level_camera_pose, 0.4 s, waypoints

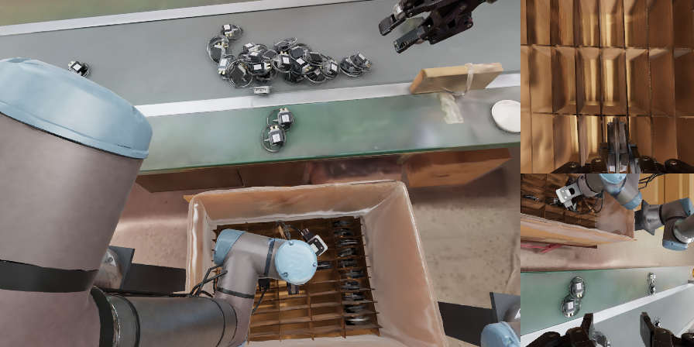R 198 347 373, -70 71 -4, -71 -70 -4, 52. L 32 825 31, 0 100 0, -9 0 100, 23. Camera 737, -6 93 36, 100 6 0
R549587343430571496429430496052 L508706258500600500491500600023

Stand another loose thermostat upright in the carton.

R550587343429571496429429496052 L508712258500600500491500600000
